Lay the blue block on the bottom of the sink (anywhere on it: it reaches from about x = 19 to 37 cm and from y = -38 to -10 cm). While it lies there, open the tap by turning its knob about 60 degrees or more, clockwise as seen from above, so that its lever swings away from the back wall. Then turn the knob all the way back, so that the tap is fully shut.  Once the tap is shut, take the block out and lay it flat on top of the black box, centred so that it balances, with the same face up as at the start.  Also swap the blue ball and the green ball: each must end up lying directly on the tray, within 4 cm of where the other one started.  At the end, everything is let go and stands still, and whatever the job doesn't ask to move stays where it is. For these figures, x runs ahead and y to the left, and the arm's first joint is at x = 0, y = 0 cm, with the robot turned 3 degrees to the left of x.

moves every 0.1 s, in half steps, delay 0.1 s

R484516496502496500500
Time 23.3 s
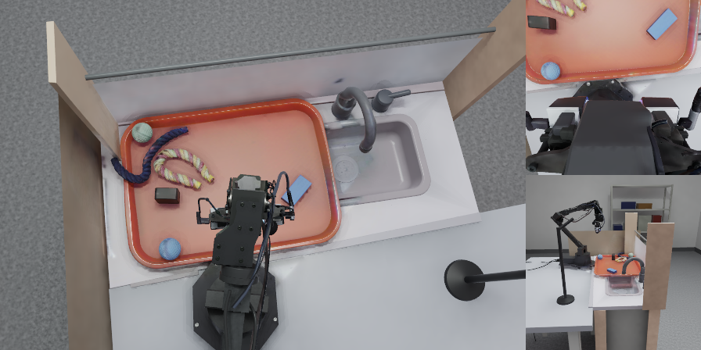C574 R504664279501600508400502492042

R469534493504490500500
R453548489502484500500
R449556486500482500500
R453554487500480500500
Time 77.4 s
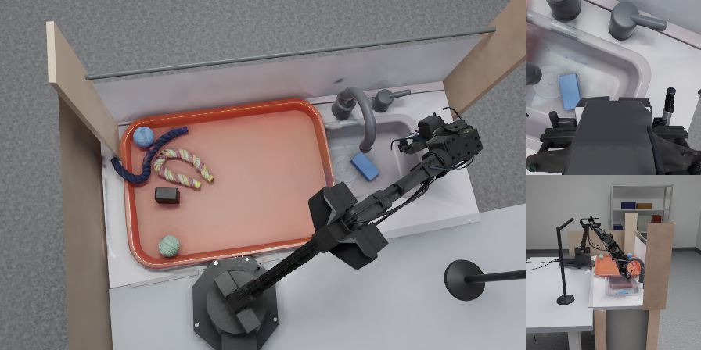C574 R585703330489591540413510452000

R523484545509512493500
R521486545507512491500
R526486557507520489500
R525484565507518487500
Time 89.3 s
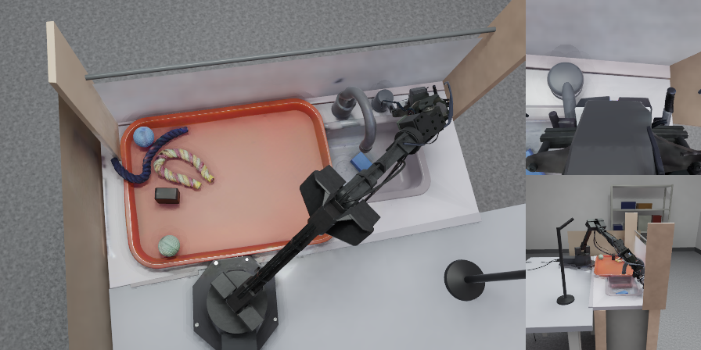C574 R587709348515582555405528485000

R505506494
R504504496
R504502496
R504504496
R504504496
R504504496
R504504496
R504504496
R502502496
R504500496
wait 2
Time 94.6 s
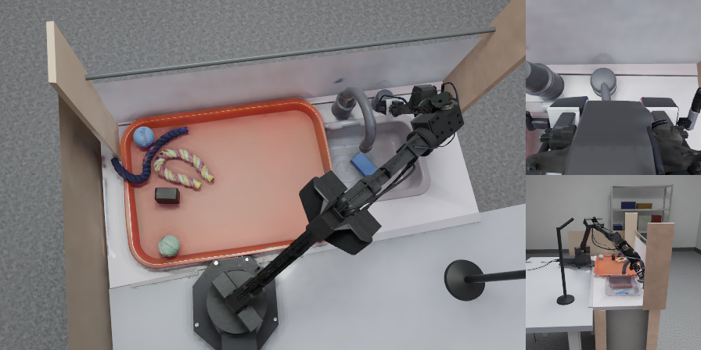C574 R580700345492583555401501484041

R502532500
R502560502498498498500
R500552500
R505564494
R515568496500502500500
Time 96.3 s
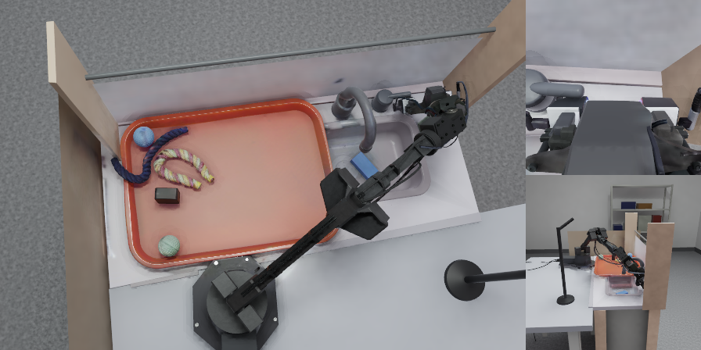C574 R595714353505579561403518485041

R496500518
R496502520
R496502520
R494500517
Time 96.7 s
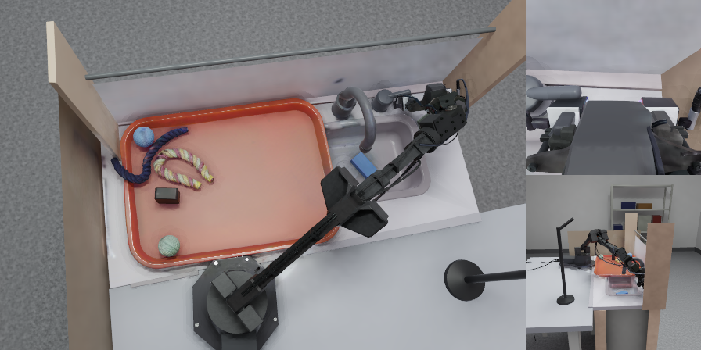C574 R596715355506580560403518485041

R493498513
R494496513
R494496513
R493496511
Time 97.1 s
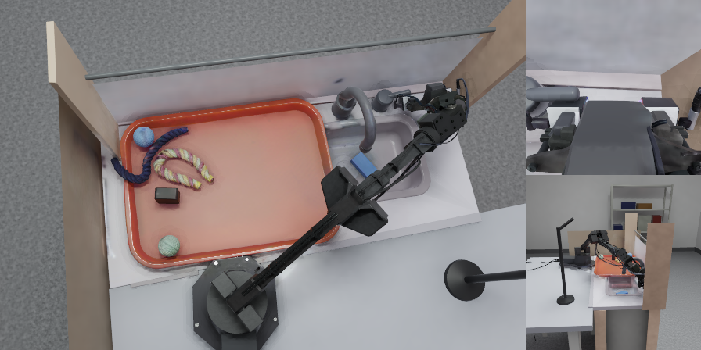C574 R596715355506580560403518485041

R493496511
R493496511
R493498511
R493498511
R493500511
R493498511
R493496511
R493498511
R493500511
R493498511
R493498511
R493498511
R491498513
R493498511
R493498511
R491498513
R493498513
R493498511
R493496511
R493496511
R489498523
R486498533
R487496529
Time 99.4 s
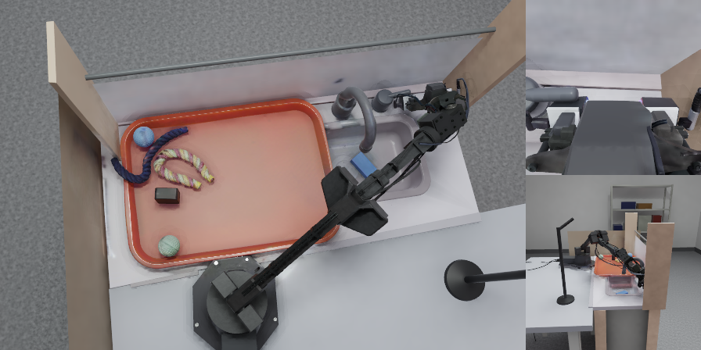C574 R596715355506580560403518486041

R487492525
R496478498504498496500
R507466475509500495500
R501462454506498497500
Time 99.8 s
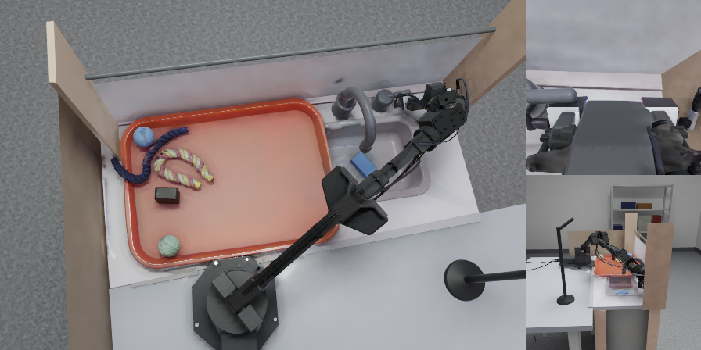C574 R596715355505580560403518484041

R503468434502498498500
R505480438
R497498431488490501500
R484504424480478502500
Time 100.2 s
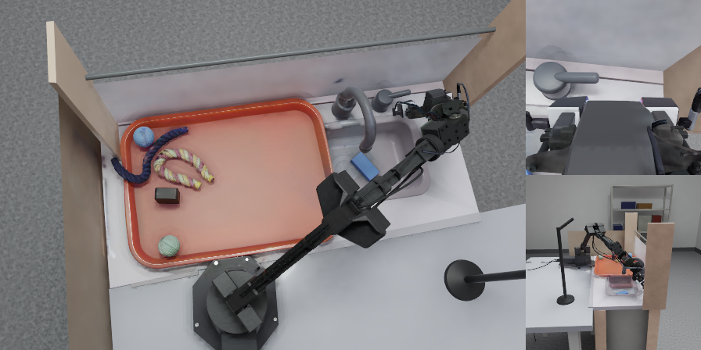C574 R593709346502580561404519479041

R486502446484482500500
R479498449486484500500
R469500438484476502500
R479500451488484503500
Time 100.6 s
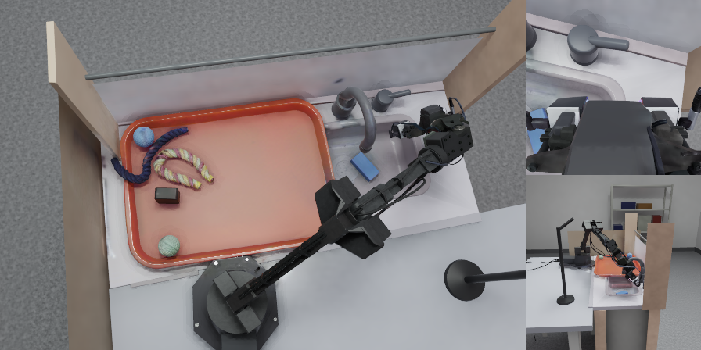C574 R587709337493585552408515463041

R481498450488484501500
R469498438484476500500
R479500453488486501500
R481502454488486501500
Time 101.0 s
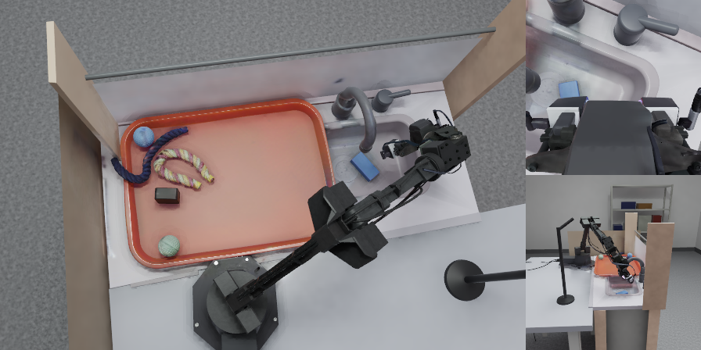C574 R581708328485590542415510449041

R470504442484476502500
R479504455488484503500
R483516474492490499500
R478530481492486497500
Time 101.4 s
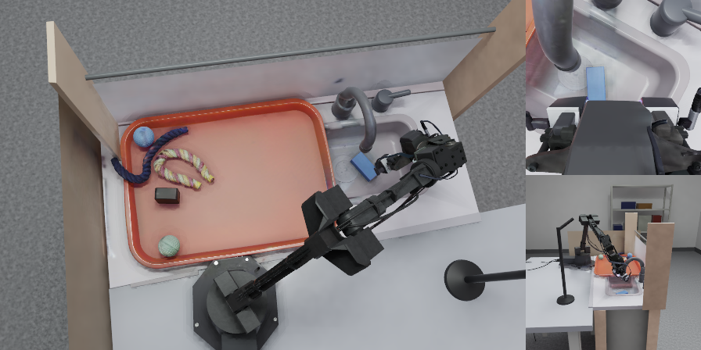C574 R576709321480592532421504438041

R476532483492486499500
R487528491496494500500
R492526499
R494524503500500500500
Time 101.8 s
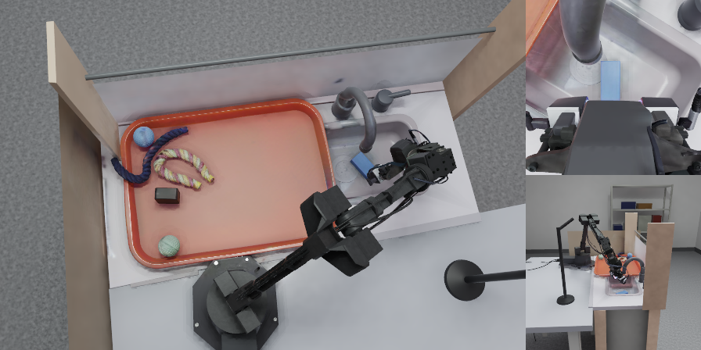C574 R573714318479593529424503435041

R494522503
R494522501500500502500
R492524501
R494522501500500502500
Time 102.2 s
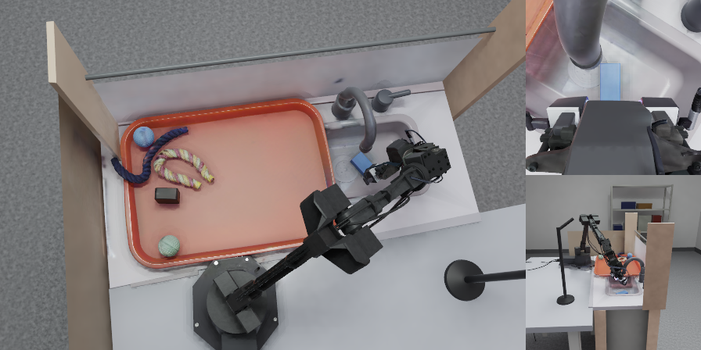C574 R572716319479593529424503435041

R494522501
R496516500
R498512500
R498508500
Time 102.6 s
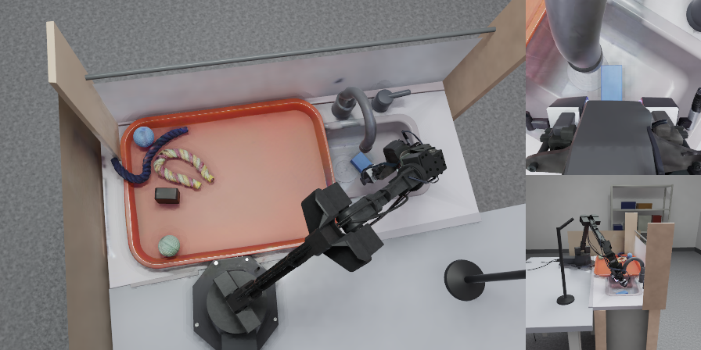C574 R572718319478593529424502436041

R500508498
R500508498
R500508498
R500508498
R500508498
R500506498
hold
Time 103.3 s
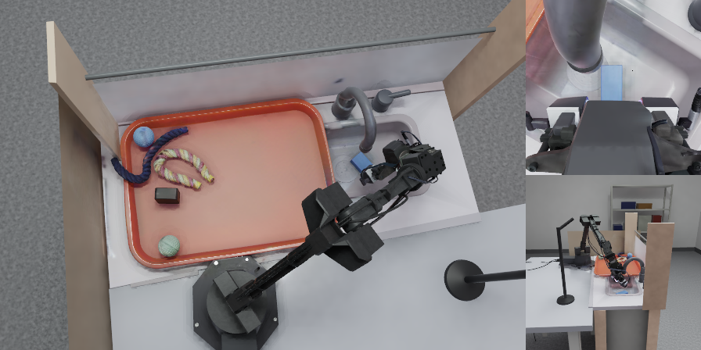C574 R571719319478593529424502435041

hold
hold
R495520506
R491540509
R483556512
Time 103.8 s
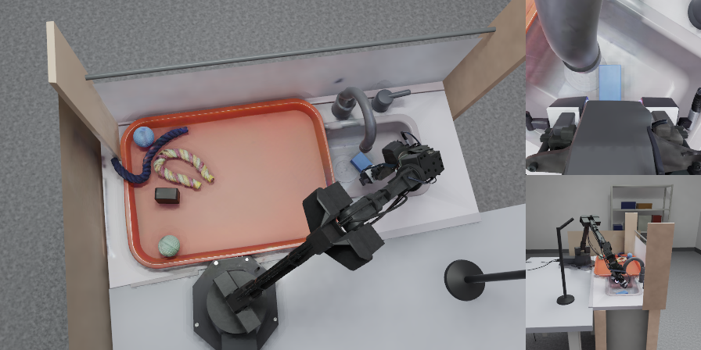C574 R572721320479593529424503436041

R478564516
R483554512
R487540511
R493528507
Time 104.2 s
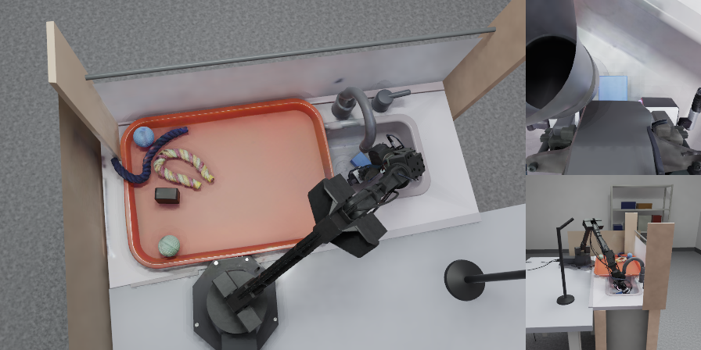C574 R568733323478593529424502435041

R495524508
R498512504500500500460
R500502504500500500460
R502498504502500500472
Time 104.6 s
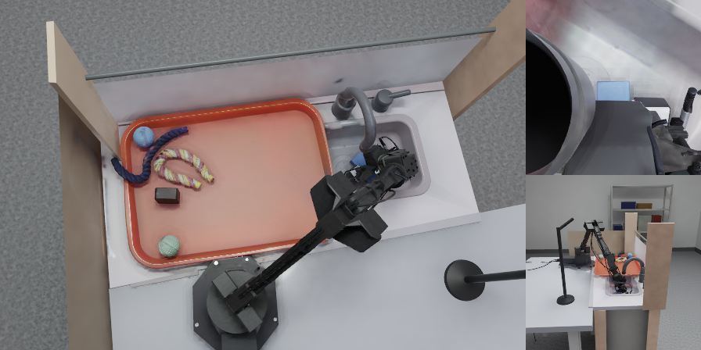C574 R567737323477593528424501435028

R502498502502500500472
R502496502500500498472
R511476491
R520454480498502498490
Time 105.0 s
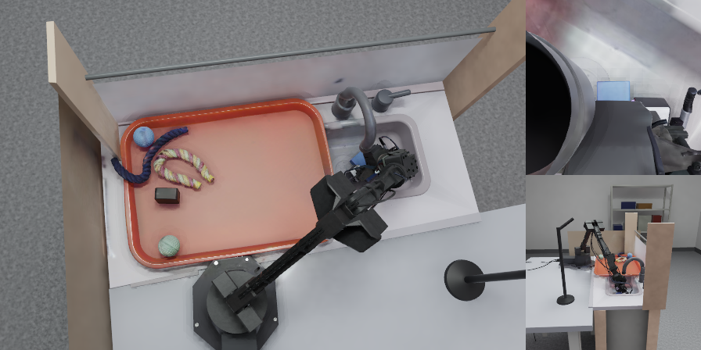C574 R567737324477593529424501435028

R528432479
R532418481501502494490
R532418479503502494490
R530418479
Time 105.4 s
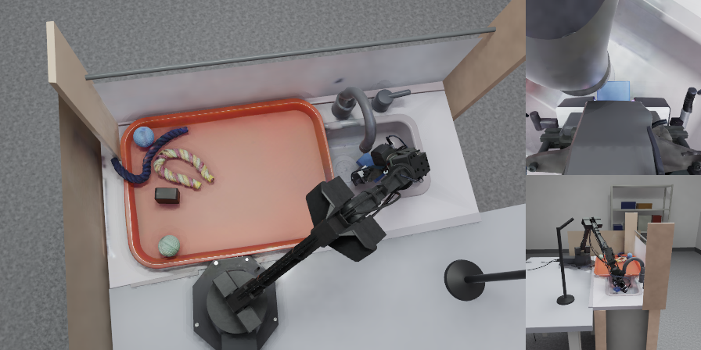C574 R569726320476593527425500434028

R530418479
R533418477500504496490
R526446485500504496490
R517472494501502494490
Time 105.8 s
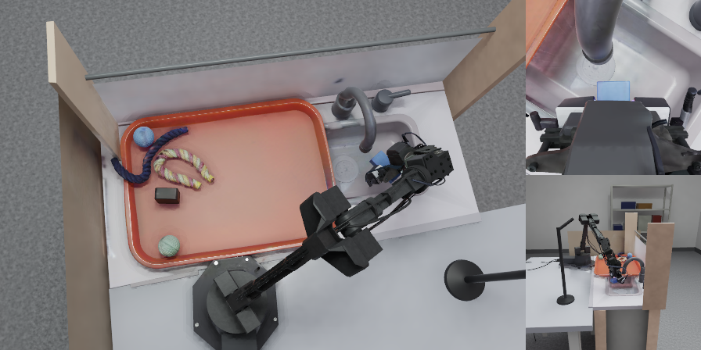C574 R573712317477593528425501434028

R511488495
R508488497
R508488497
R508488497
R508490497
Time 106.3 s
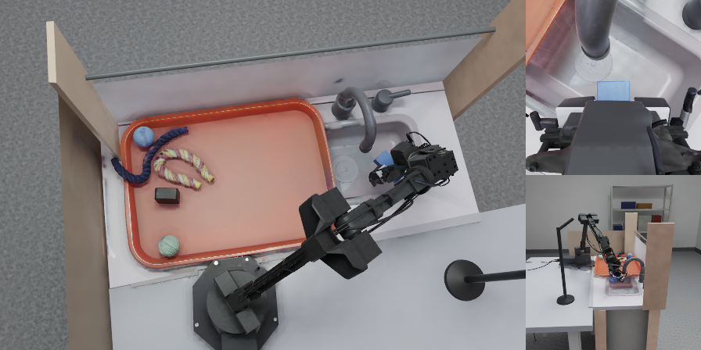C574 R573712316478594527425502434028

R508490499
R506492499
R506494499
R504496498
